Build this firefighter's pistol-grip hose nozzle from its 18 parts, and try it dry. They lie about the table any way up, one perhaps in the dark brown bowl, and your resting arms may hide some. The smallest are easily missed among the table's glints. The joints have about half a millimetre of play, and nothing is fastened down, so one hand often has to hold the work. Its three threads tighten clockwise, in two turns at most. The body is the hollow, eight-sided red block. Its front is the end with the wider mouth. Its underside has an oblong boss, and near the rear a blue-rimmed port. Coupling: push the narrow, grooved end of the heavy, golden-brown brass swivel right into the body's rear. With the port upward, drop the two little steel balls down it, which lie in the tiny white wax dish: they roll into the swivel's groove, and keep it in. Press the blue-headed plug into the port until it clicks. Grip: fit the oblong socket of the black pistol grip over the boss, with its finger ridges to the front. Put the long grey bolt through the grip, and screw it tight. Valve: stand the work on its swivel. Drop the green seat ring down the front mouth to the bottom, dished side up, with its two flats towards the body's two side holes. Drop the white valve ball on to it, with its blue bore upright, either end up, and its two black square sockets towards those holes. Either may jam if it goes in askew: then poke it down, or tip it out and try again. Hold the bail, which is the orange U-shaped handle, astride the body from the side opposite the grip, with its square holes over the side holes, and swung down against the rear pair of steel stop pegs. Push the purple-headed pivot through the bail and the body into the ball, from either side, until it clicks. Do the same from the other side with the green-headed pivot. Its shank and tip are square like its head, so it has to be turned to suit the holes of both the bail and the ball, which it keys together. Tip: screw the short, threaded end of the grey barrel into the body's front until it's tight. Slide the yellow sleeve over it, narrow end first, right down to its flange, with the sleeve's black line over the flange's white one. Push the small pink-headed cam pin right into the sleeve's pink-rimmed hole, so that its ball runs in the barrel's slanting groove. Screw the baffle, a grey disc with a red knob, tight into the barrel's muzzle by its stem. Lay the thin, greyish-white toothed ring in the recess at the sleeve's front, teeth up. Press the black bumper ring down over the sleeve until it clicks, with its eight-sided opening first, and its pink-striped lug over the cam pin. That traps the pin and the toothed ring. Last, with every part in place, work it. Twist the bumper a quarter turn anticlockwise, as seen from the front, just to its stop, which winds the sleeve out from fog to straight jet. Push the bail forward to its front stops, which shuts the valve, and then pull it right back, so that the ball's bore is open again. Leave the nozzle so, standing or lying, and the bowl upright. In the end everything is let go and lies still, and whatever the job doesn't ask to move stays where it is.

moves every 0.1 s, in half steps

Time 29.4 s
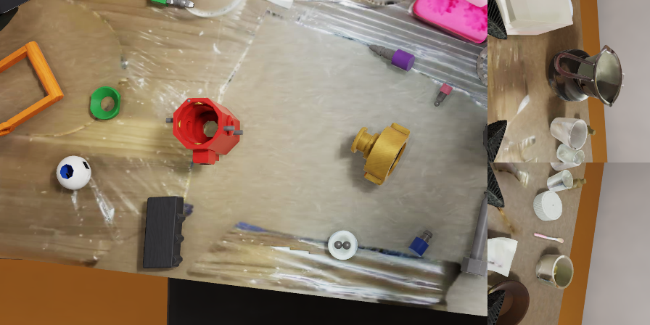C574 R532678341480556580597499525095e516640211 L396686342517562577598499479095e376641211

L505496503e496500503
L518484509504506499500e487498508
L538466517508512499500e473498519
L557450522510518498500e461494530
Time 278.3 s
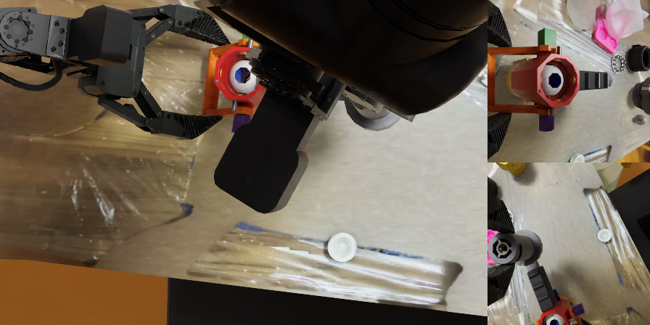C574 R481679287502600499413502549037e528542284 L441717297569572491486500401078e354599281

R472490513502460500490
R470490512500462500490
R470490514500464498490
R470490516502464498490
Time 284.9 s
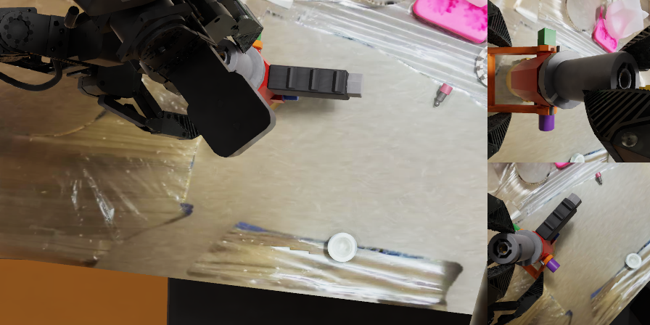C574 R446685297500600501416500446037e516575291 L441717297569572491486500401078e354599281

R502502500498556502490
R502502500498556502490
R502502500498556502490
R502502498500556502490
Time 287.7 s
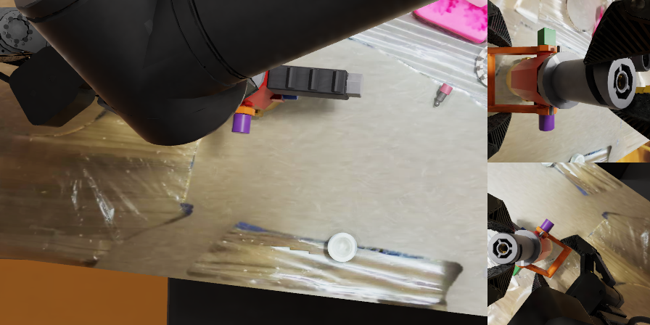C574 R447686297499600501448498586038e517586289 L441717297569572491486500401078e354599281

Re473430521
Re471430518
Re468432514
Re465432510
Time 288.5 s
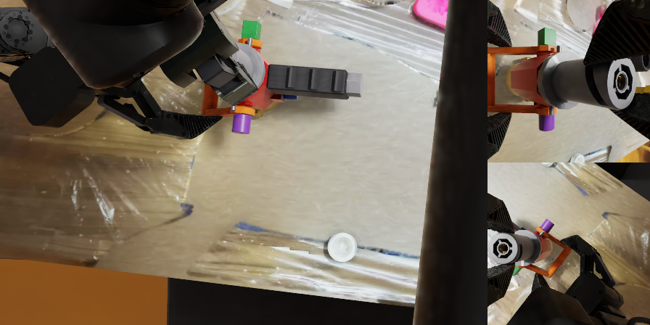C574 R447686297499600501448498585038e504562293 L441717297569572491486500401078e354599281

hold
hold
hold
hold
R502502502500522502490
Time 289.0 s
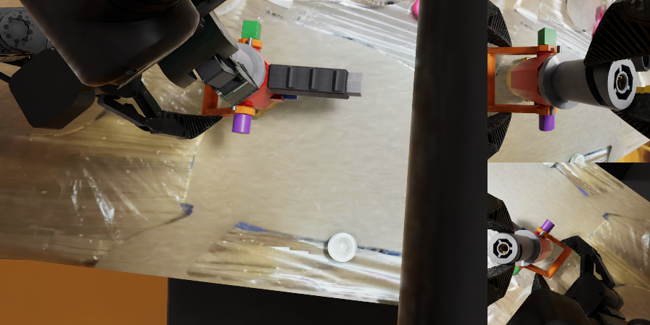C574 R447686297499600501447499585038e501559293 L441717297569572491486500401078e354599281

R502502500500542502490
R500502498498552500490
R500502498498554500490e532578498
R498502498498554502490e536584495
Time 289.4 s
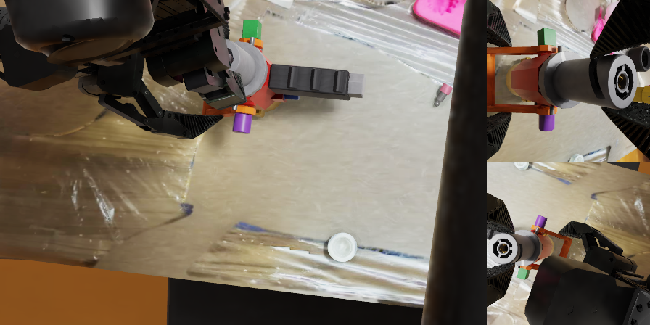C574 R448686296500600502483498598038e505569293 L441717297569572491486500401078e354599281

R497504496499554504490
R496504499498552502490
R496502499496552503490
R498502498498552502490
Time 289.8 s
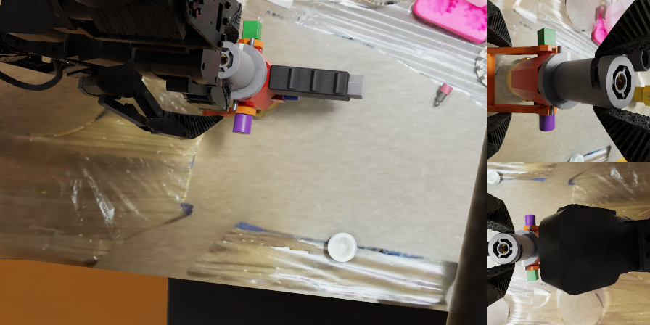C574 R448686296500600502520498598038e510580292 L441717297569572491486500401078e354599281

R498502500498552502490
R498504500498556502490
R498502500498560502490
R500502500498556502490
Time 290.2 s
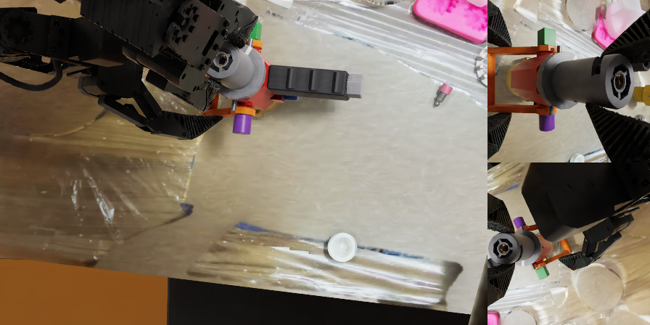C574 R448686296500600501557499582038e515584290 L441717297569572491486500401078e354599281

R500502500498552502490
R500502498500550502490
R500502498500550502490
R498502498498552502490
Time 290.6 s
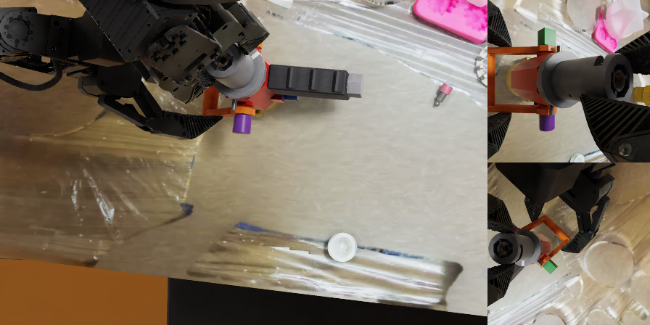C574 R447686296499600502580499560038e520587288 L441717297569572491486500401078e354599281

R498502498498556502490
R498502498498558502490
R498502498498556502490
R498502498500556502490
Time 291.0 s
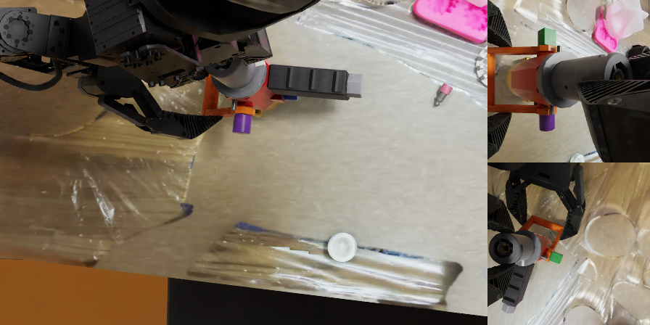C574 R447686296500600501598500519038e526593284 L441717297569572491486500401078e354599281

R498502498500556502490
R498502498498556502490e511510492
R498502498498558502490e506504497
R498502498500552502490
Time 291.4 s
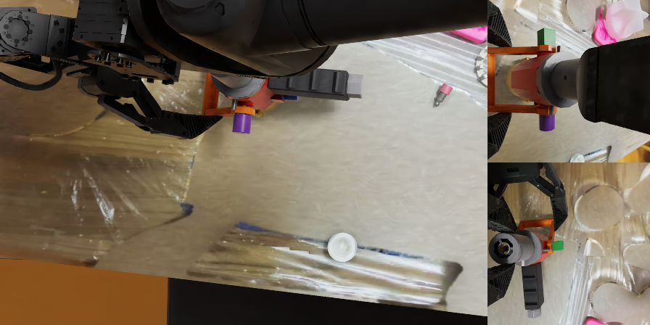C574 R447687296500600501598500478038e528596282 L441717297569572491486500401078e354599281

R498502498500548502490
R498502498500528502490
R500500500500500500490
R500500500500500500490
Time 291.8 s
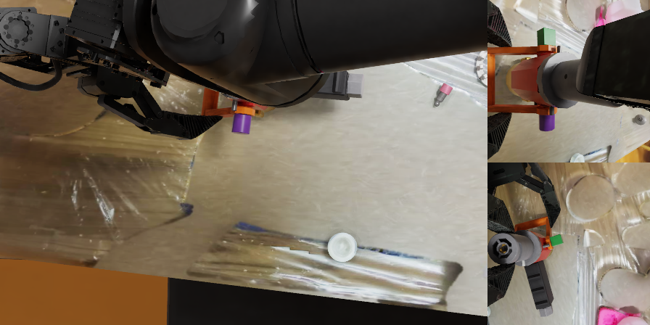C574 R447687296500600501593501464038e528599280 L441717297569572491486500401078e354599281

hold
hold
hold
R500500500500500500514
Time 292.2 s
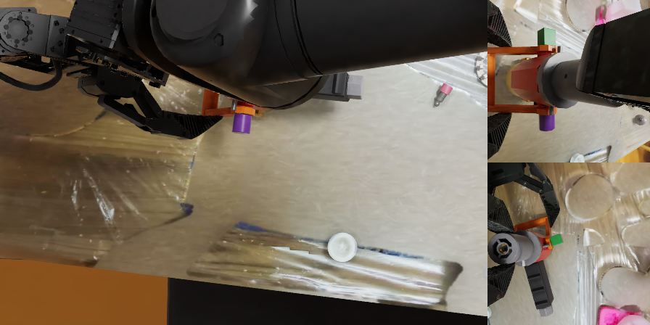C574 R447687296500600501593501463038e528599280 L441717297569572491486500401078e354599281

R500500500500500500512
R500500500500500500511
R500500500500500500505
hold
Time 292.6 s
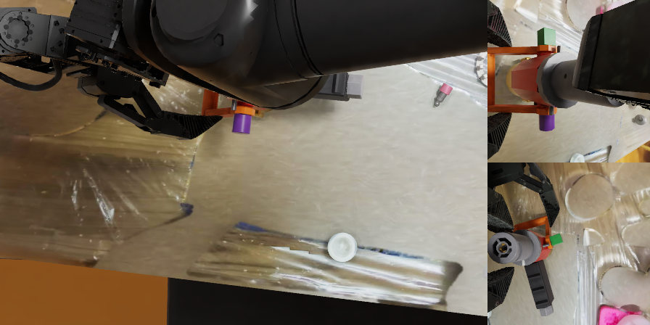C574 R447687296500600501593501463048e528599280 L441717297569572491486500401078e354599281

hold
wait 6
R500472500
R500446500
R518440501503492504500
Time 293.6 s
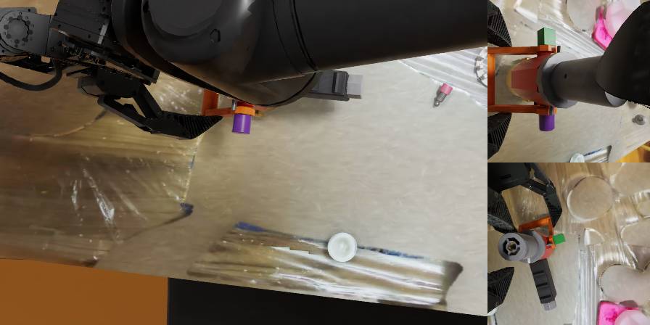C574 R447681295500600501593501464049e531596280 L441717297569572491486500401078e354599281

R538448497505484505500e552430505
R564474492505474507508e572424491
R577488496507466507508
R559500499504480501506
